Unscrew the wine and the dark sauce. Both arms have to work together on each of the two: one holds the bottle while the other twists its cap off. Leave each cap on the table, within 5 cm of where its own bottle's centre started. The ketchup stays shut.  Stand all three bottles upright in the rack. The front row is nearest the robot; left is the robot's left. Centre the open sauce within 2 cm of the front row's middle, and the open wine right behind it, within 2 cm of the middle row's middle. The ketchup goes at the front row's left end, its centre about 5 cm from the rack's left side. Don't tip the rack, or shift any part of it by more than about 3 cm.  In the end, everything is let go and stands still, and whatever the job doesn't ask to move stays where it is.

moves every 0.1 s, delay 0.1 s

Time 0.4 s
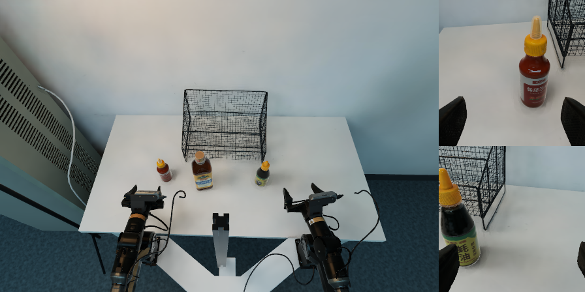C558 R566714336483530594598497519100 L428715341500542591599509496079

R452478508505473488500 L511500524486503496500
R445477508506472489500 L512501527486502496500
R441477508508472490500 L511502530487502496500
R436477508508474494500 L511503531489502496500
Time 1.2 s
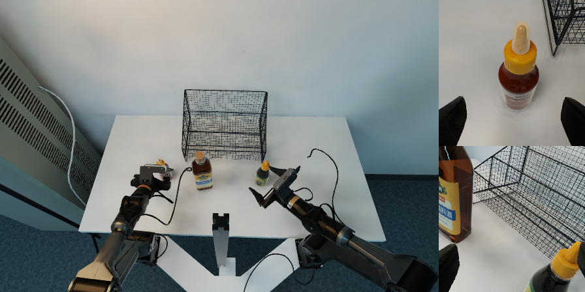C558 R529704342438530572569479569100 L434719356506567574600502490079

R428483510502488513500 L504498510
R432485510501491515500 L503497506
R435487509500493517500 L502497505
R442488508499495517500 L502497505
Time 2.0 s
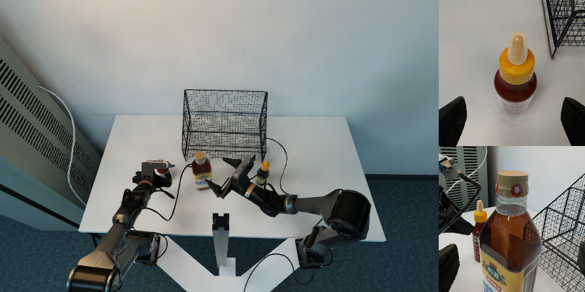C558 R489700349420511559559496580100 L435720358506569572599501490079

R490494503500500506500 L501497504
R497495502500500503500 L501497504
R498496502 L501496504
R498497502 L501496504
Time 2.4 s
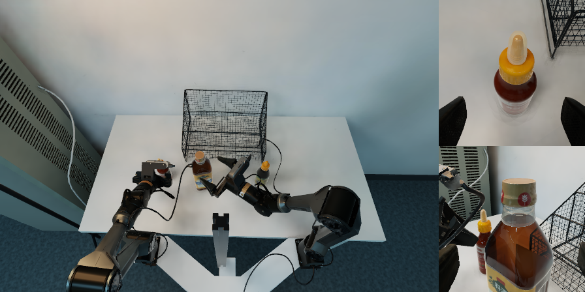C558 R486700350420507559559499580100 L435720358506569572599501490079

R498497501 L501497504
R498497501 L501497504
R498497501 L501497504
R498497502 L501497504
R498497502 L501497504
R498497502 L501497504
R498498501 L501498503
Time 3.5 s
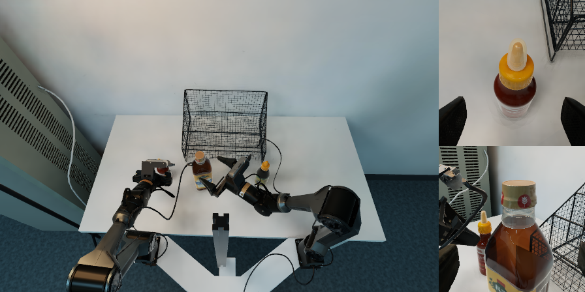C558 R486699350420507559559500580100 L435719359507568573600501490079

R498498501
R498498501
R498498500
R498498501
R498498501
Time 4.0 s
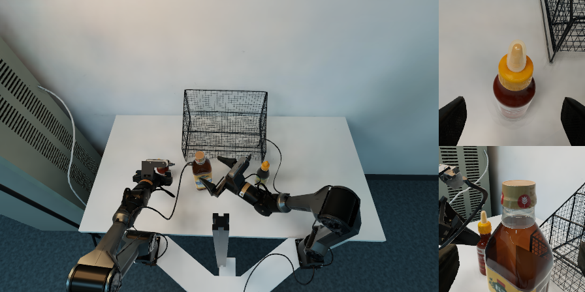C558 R486699350420507559559500580100 L435719359507568573600500491079

R499498501
R498498501
R498498501
R499498501
R499498501 L500506505
R498498501 L501511509
R498498501 L501516516501499500500
R498498501 L501520520
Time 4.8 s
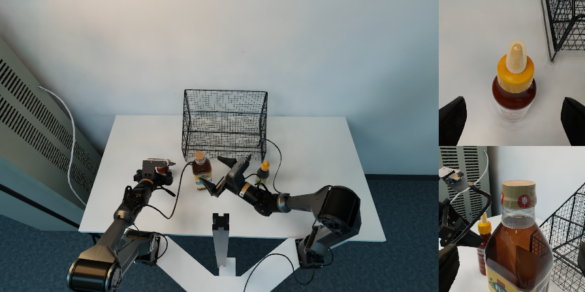C558 R486699350420507559559500580100 L436721361507569572600501490079

R498498501 L501522520
R498498501 L501521517
R498498501 L500517512
R498498501 L500512508
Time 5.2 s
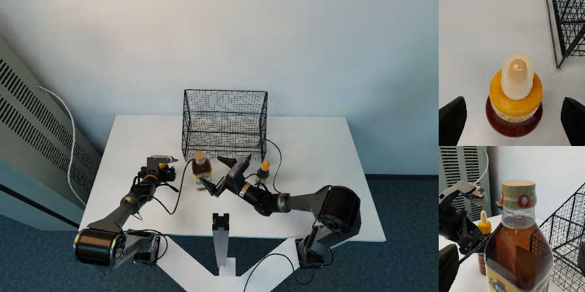C558 R486699350420507559559500580100 L437727367505569572600501492079

R499498501 L500508503
R499498501 L499505501
R499498500 L498504499
R499498500 L498503498
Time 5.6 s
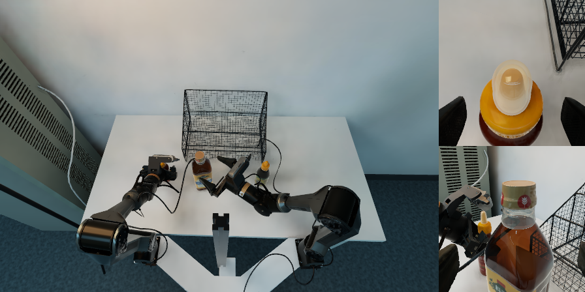C558 R486699350420507559559500580100 L437729369507568573600501491079

R499498500 L498503498
R499498501 L498503498
R499498500 L498503498
R499498500 L498503498
R499498500 L498503498
L498503498
L498503498
L498503498
L498503498
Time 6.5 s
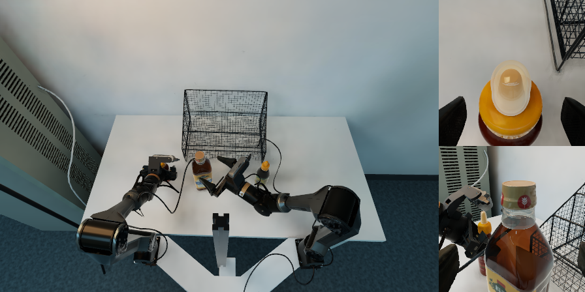C558 R486699350420507559559500580100 L437729369507568573600500490079

L498503499
L498502499
hold
hold
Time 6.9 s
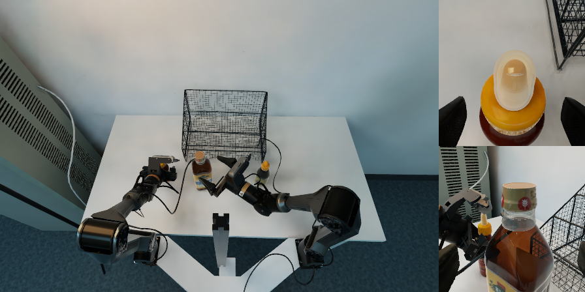C558 R486699350420506559559500580100 L437730369506568573600501491079

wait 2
L500500500499500500460
L500500500500500500460
L501492503501500500460
L502485505503500500460
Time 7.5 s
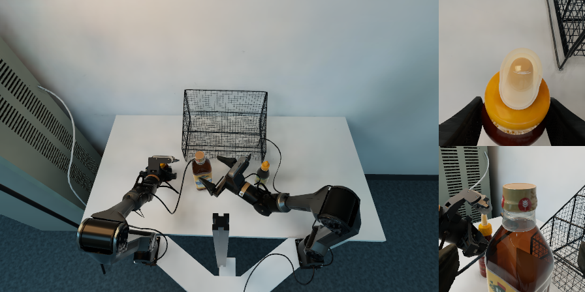C558 R486699350420506559559500581100 L437730369506568573600501491050

L502473505503500500460
L502462506504500499460
L506450510505501499490
L509444512505502499490
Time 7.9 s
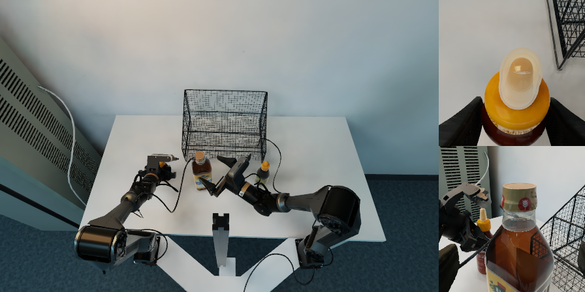C558 R486699350420506559559500581100 L437725368505570572600501491050

L514440514505504499490
L517439515505505499490
L522439516504507500490
L525438517504508500490
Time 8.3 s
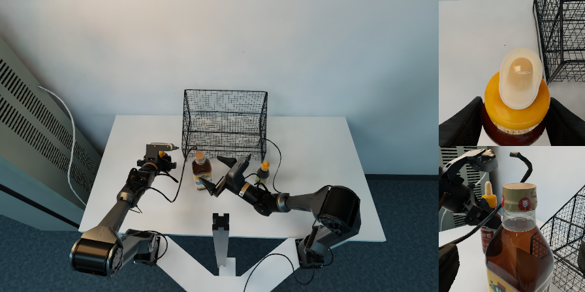C558 R486699350420506559559500581100 L440711372508569572599500489050

L529441520504509500490
L531446522504510500490
L534455525503510500490
L536462527503510500490
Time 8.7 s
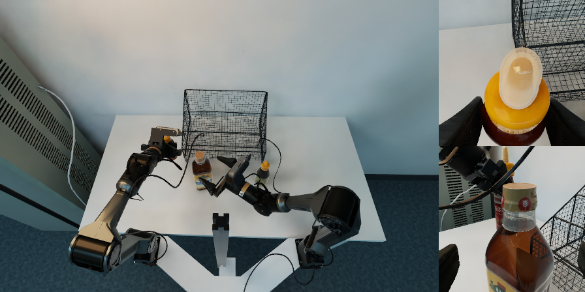C558 R486699350420506559559500581100 L449695378514568572598501480050

L538470529503510499490
L539475530504510498490
L537483529504509498490
L536488528504508498490
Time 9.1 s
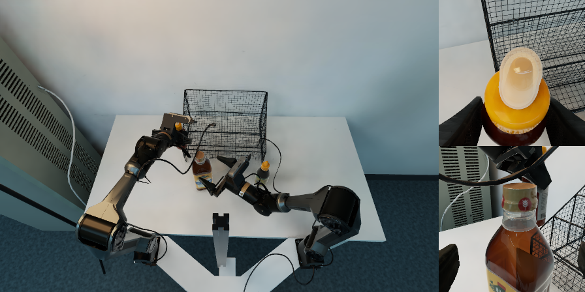C558 R486699350420506559559500581100 L460690387521569570595501470050

L531496525504507498490
L527500524505506498490
L519508518506503498490
L513514512506502497490
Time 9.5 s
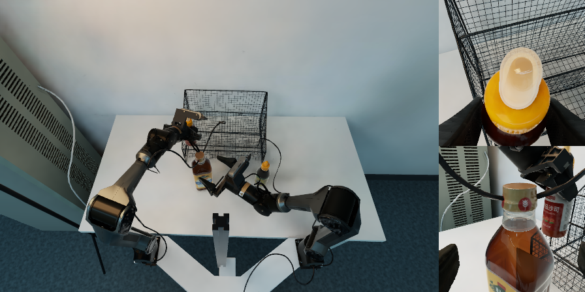C558 R486699350420506559559500581100 L468695393525570567593501463050

L508519508506501497490
L506524506505500498490
L505524505505500498490
L506523504505500497490
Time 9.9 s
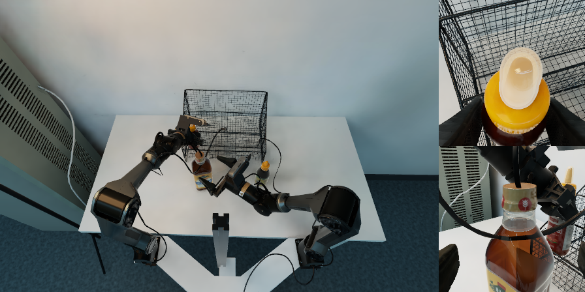C558 R486699350420506559559500581100 L469707395526570567593501463050

L505517505505500498490
L506512505505500498490
L506505506505499498490
L506501506506499498490
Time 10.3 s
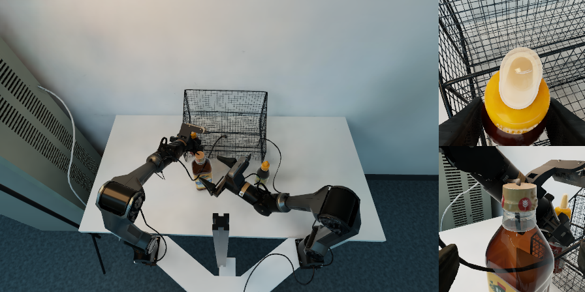C558 R486699350420506559559500581100 L469717394525570567593501463050

L505501503503500498490
L504503499501500499490
L504501499
L504500499
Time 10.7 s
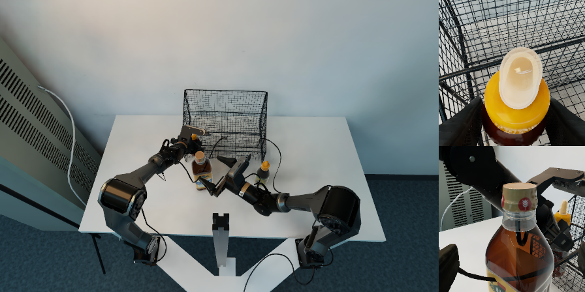C558 R486699350420506559559500581100 L469719395525569568593501464050

L503500499
L503500499
L503500499
L504500499
L504500499
L503500499
L503500499
L503500499
L504500498
L503500499
L504500499
L504500499
L503500498
L503500499
L504500499
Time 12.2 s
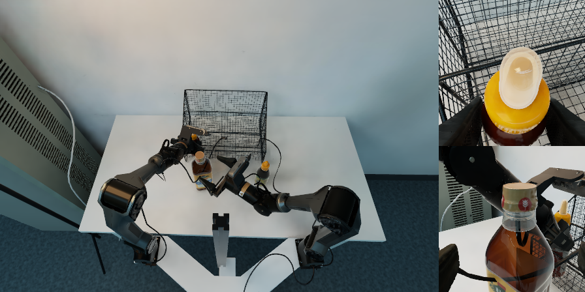C558 R486699350420506559559500581100 L469720395525568568594501465050

L504500499
L503500498
L504500498
L504500499
L503500498
L504500498
L504500499
L504500499
L504500498500501500514
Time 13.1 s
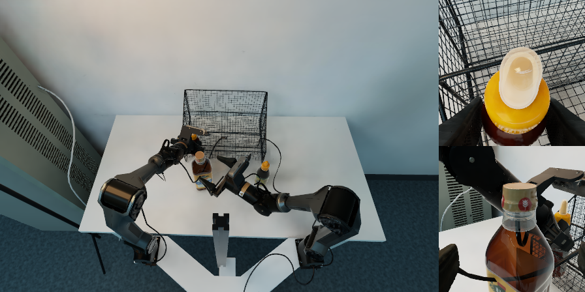C558 R486699350420506559559500581100 L469720395525568568594501465050

L504500498500501500509
R495504504 L503495498500501500507
R490508507 L502488498
R485513512 L501474496
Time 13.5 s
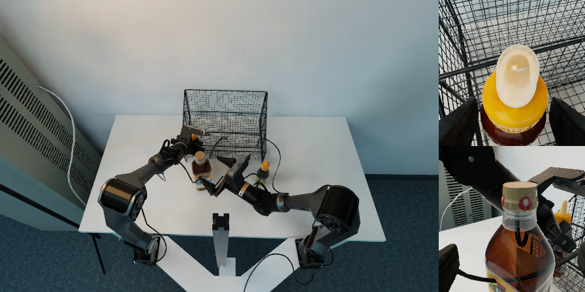C558 R485700350420506559559500581100 L469720395525569568594501465059

R481516515 L499460495
R481515515 L498444493
R482514514 L497437491501499499500
R487509510 L494436483499497497500
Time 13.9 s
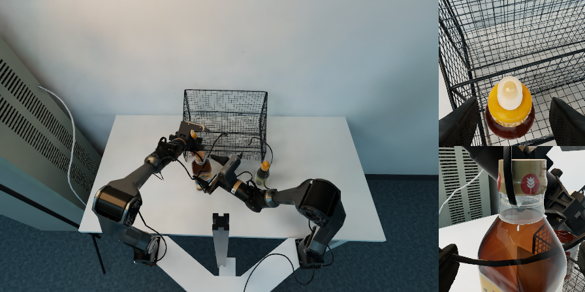C558 R479705355420507559559500581100 L470709393526569568593501464059

R491506507 L491438475497495495500
R496502504 L490445463498500499500
R499500502 L489450454499506503500
L489457445501514511500
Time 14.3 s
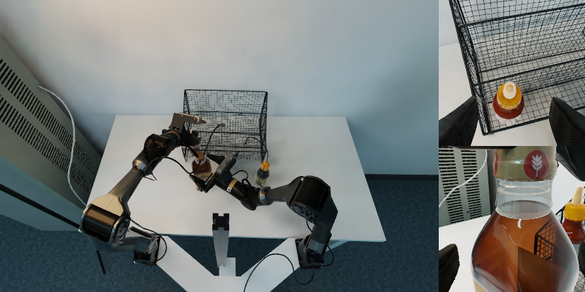C558 R476708357420507559559500581100 L467691385526570567594498466058

L490461439503520516500
L491467434506526521500
L491470431508530523500
L491477431511533525500
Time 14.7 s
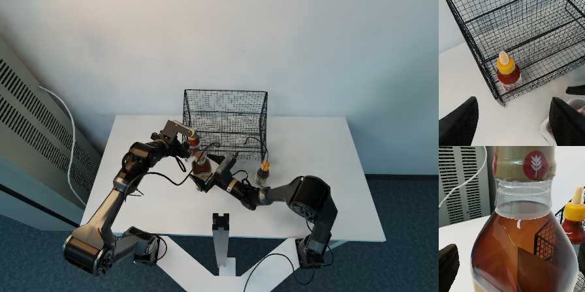C558 R476708357420507559559500581100 L462679367528571565584515447058

L490484430511535526500
L490489433513536526500
L489491436514536525500
L490494441515534522500
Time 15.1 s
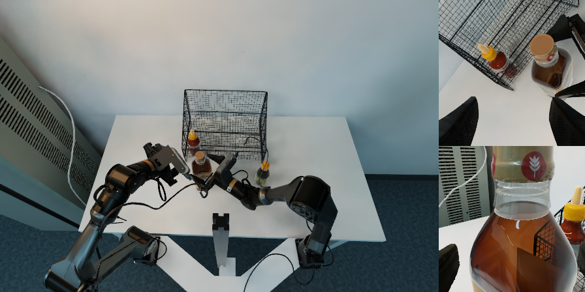C558 R476707358420506559559500581100 L459672345534569564550544425058

L491495446515532519500
L493496454513527515500
L493498463511522512500
L495500476506514508500
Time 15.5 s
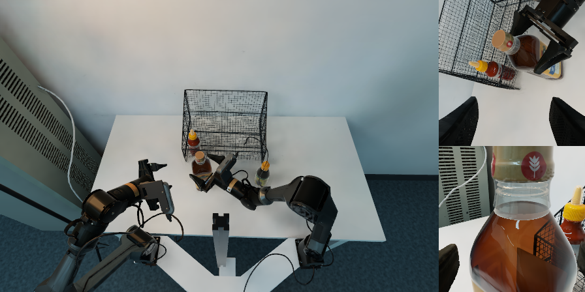C558 R476707358420506559559500581100 L455670329544564563515564425058

L497502486503507504500
L500502492500504501500
L501501494
L500501495
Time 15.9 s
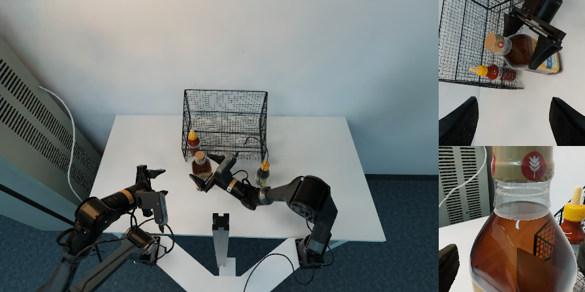C558 R476707358420506559559500581100 L455670325546563562504568427058

L499501496
L498500497
L499500496
L498500497
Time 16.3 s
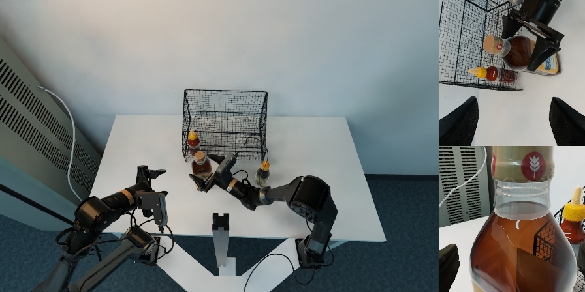C558 R476707358420506559559500581100 L455670325546564562504568427058

L498500497
L498500497
L498500497
L499500497
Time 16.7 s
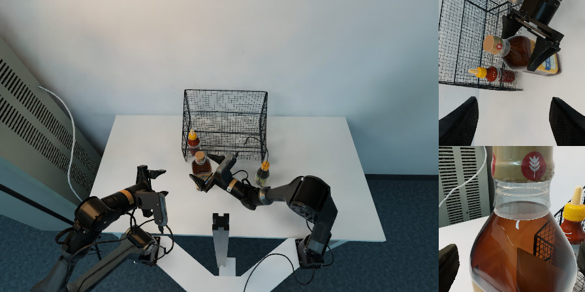C558 R476707358420506559559500581100 L455670325546564562504568427058

L499500497
L499500496
L500500496
L500500496
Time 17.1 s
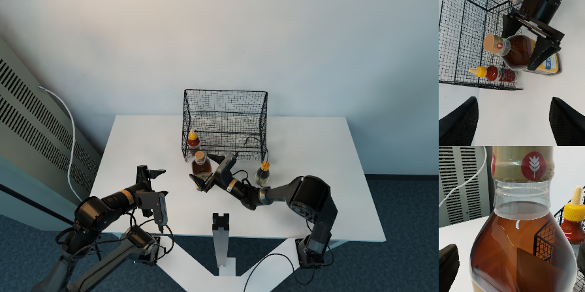C558 R476707358420506559559500581100 L454670325546564562504568427058

L500500496
L500500496
L500500496
L500500496
L500500496
L500500496
L500500497
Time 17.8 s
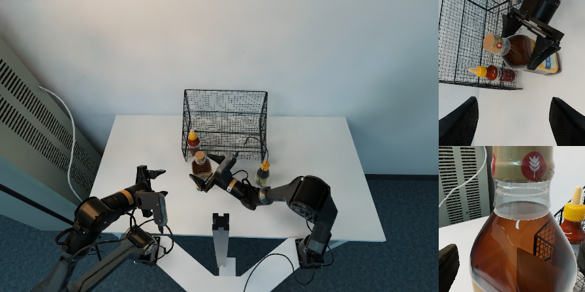C558 R476707358420506559559500581100 L454670325546564562504568427058

L500500497
L500500497
R500500500500501500460 L500500498
R500500500500501500460 L499500498
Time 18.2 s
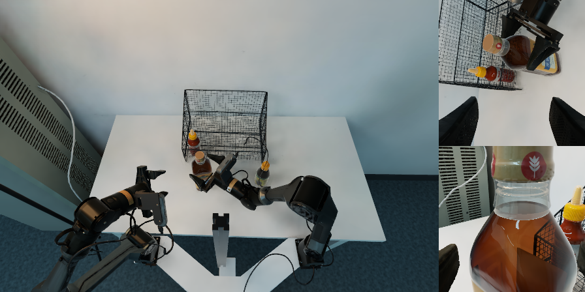C558 R476707358420506559559500581093 L454670325546564562504568427058

R497499496503501498460 L500500498
R495498492506501496460 L500500498
R490497486510500493460
R485497480514500490460
